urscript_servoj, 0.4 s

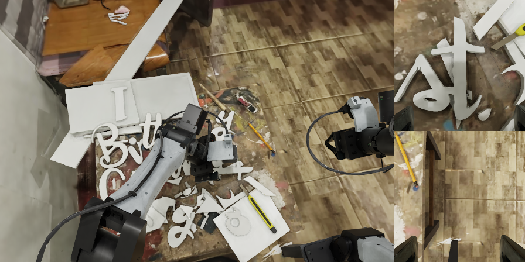R joints -9 66 65 -64 -3 -8, 259 -340 204, 42 0 -91, 0 -100 0, 68. L joints -37 120 92 -49 31 60, 309 -27 85, -14 -54 -83, -98 20 4, 85. Camera 96 83 803, 42 -10 -90, -23 -97 0
servoj([-0.1510, 1.1563, 1.1395, -1.1244, -0.0596, -0.1399]) # right
rq_move(77) # right
servoj([-0.6423, 2.0924, 1.6139, -0.8512, 0.5412, 1.0485]) # left
rq_move(34) # left

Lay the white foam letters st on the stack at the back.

rq_move(79) # right
servoj([-0.6555, 2.0930, 1.6359, -0.8537, 0.5580, 1.0361]) # left
rq_move(33) # left
